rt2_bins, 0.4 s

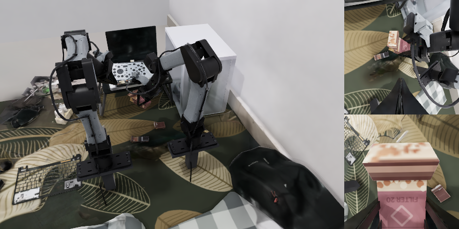R 257 -25 233, 15 51 -85, 71 -65 -27, 52. L 240 85 377, 12 -58 -81, -38 -78 50, 0. Camera -610 113 942, 70 -23 -67, -30 -95 1

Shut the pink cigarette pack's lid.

0 124 108 150 135 134 100 125 138 99 129 110 159 144 255
